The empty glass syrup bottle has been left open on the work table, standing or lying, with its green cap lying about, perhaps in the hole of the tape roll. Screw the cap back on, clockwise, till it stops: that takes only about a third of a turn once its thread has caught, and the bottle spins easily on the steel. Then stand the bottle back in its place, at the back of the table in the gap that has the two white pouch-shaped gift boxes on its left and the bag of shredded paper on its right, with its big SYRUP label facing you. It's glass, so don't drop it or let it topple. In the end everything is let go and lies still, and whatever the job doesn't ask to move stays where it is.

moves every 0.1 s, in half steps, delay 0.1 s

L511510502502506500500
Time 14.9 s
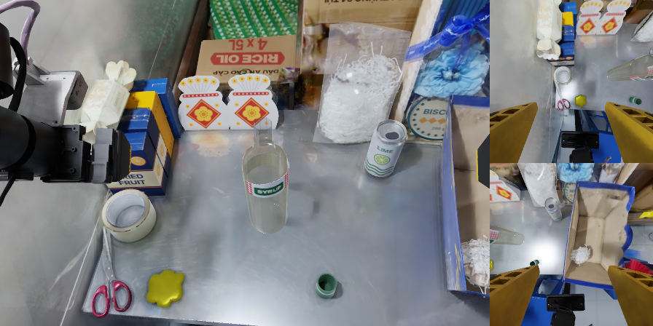C554 R576596313505588547600500490094 L438597324502589546600500495094

L521520501505510497500
L544534502511520493495
L565536497517530492495
L568530492516532490500
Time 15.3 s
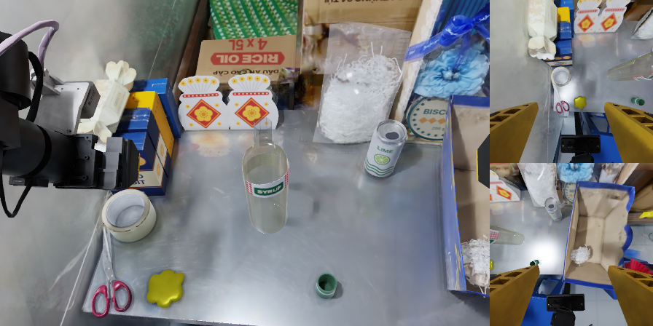C554 R576596313505588547600500490094 L440603326505588547600499491091

L569532490516532488500
L572536491516534488500
L577540488516536488500
L579540485516536488492
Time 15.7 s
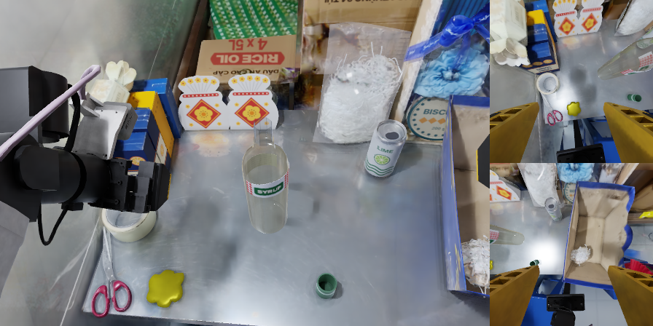C554 R576596313505588547600500490094 L450612325516584552597496476090

L580540483516536488492
L580540483513536487500
L580540481513534487500
L579540479513534487500
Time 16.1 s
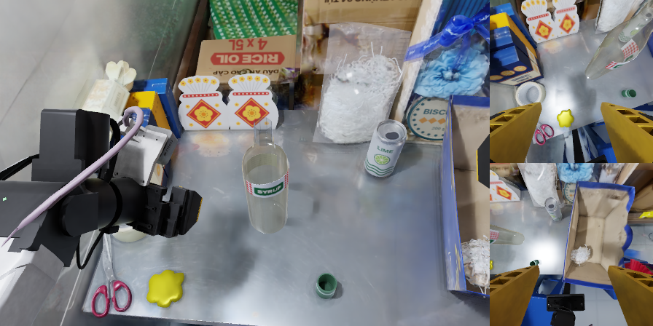C554 R576596313505588547600500490094 L460619324527580554592494462082

L578540475513534487500
L578540473513534487493
L577542471513536487493
L575540470513534487500
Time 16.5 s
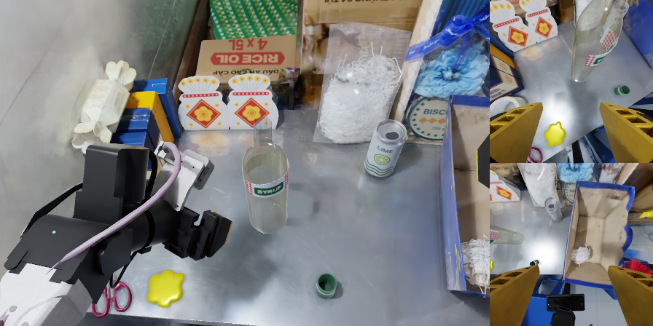C554 R576596313505588547600500490094 L474630321542573554583493444077

L575540468513536485500
L576540466513536485500
L572538466511536487500
L571540463509536488493
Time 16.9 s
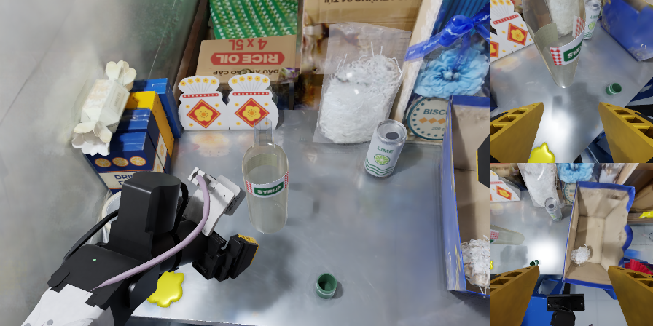C554 R576596313505588547600500490094 L485638318555566551572493431076

L571544463509538488493
L565546462508536490500
L564548456508538490500
L564546456510538489500
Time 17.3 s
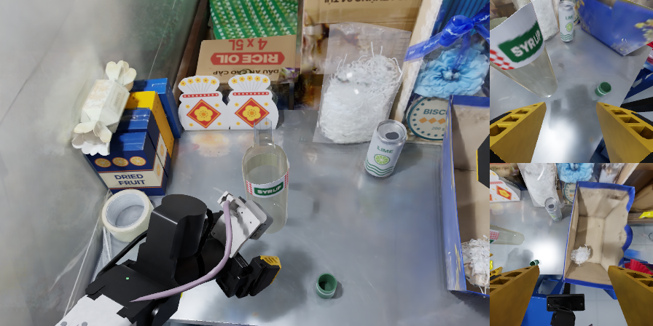C554 R576596313505588547600500490094 L496646314567559545559495419069

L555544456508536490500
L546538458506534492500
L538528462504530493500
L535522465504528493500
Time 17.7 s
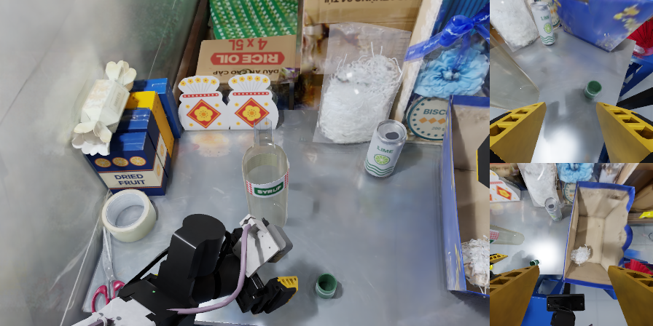C554 R576596313505588547600500490094 L504653309576553537546496411069

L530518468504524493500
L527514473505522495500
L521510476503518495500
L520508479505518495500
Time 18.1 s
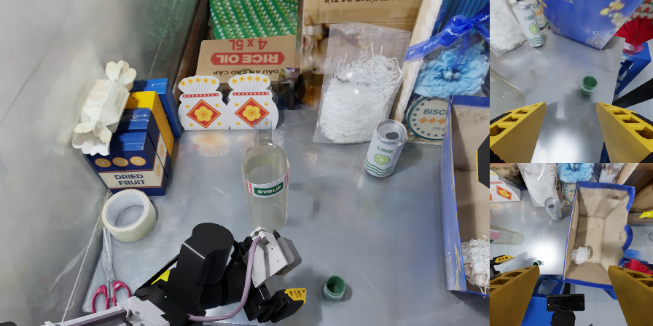C554 R576596313505588547600500490094 L507656307580550532538497408069

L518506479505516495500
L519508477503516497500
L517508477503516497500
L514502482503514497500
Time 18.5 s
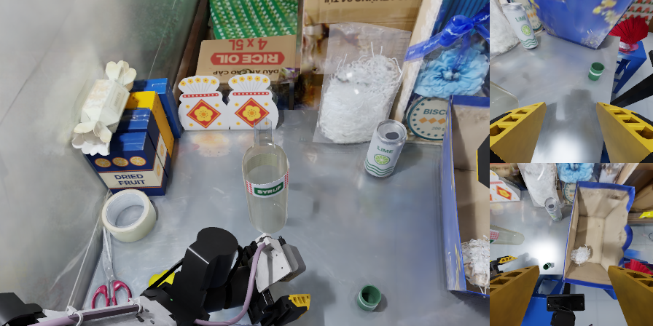C554 R576596313505588547600500490094 L509658305583548528533498406069

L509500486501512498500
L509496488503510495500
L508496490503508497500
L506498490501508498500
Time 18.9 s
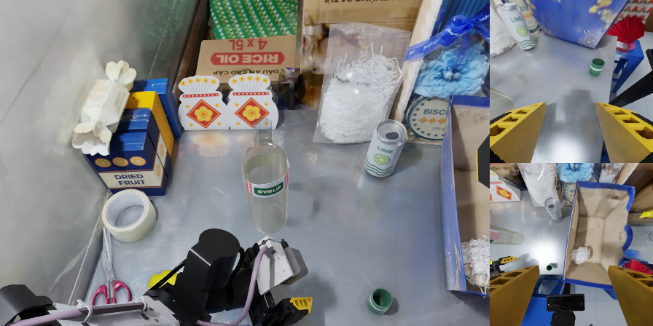C554 R576596313505588547600500490094 L510659304584548527531499405069

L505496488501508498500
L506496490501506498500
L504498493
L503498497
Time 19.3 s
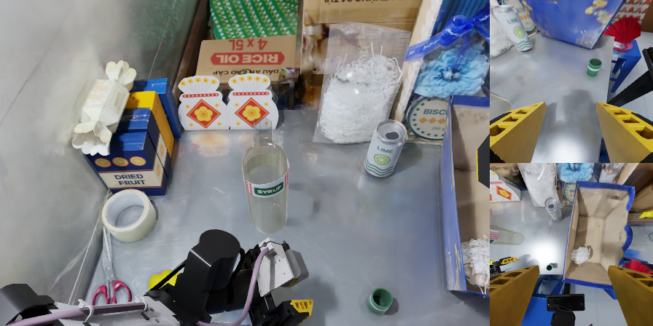C554 R576596313505588547600500490094 L511658303585547525529499404069

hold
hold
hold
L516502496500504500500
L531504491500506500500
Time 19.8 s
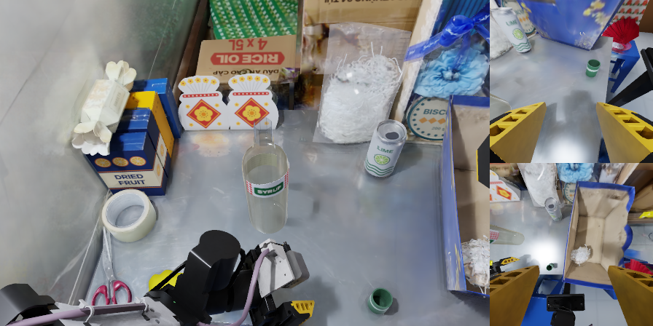C554 R576596313505588547600500490094 L511658303585547524528499404069

L554508485498510500500
L573502489500512500500
L566494503501506498500
L572488510503504495500
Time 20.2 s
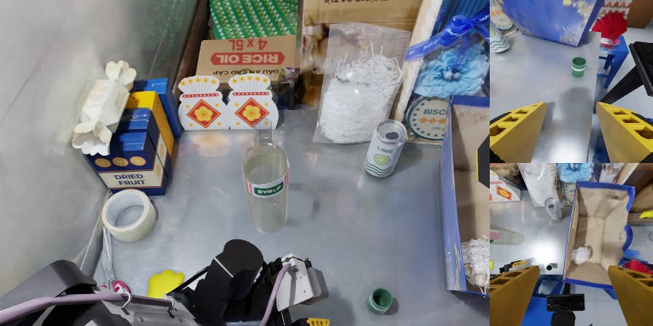C554 R576596313505588547600500490094 L519662296586549514517498401069

L579492506503504497500
L572492508503502497500
L569494514503500497500
L566496519
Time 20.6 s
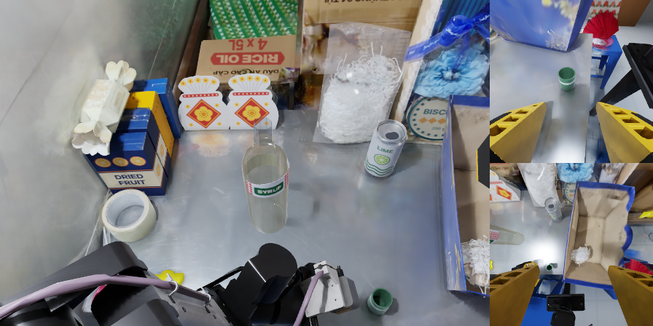C554 R576596313505588547600500490094 L529664293587549507509498400069

L556496520501496496500
L549496523501494496500
L545498526501492496500
L545498526503492495500
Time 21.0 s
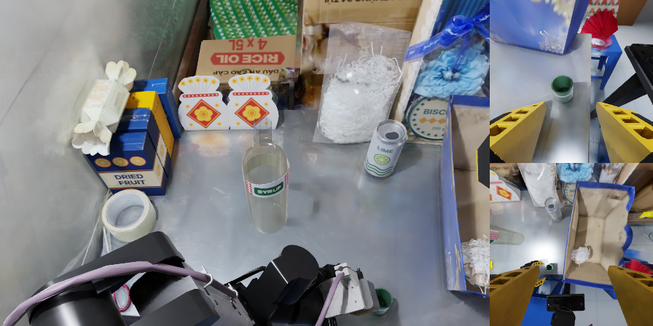C554 R576596313505588547600500490094 L536666293587549505507498400069

L537494524501492496500
L533492525501490498495
L533490525503490495495
L533492525503492495500
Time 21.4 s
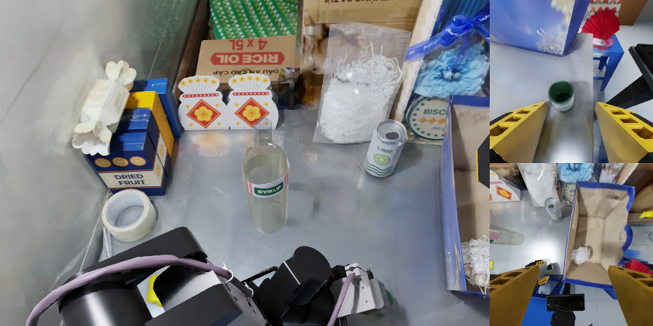C554 R576596313505588547600500490094 L540668293587549506507499400066

L530496524501492498500
L530492524501492498500
L530490524501492496500
L524490523501492496500
